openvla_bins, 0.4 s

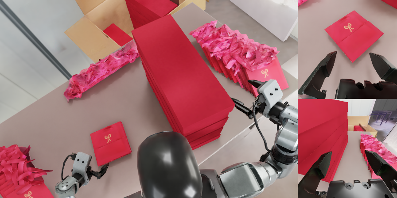R 291 -25 647, -55 -50 67, 77 -62 18, 82. L -199 243 804, 40 -30 87, 91 27 -32, 82. Camera 829, -17 -44 -88

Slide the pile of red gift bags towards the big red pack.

128 128 128 128 128 128 255 133 140 147 129 129 129 255
